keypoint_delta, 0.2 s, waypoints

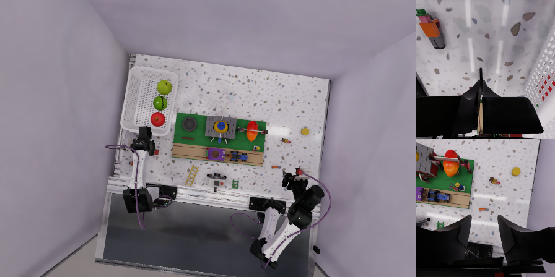R 376 1191 -116, -2 66 75, 100 0 2, 53. L -320 1375 -5, -31 95 -4, 9 7 99, 4. Camera 1429, -1 100 4, 100 1 0

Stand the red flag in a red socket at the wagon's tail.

R500500500495500500504500500 L500487502498498505499500514
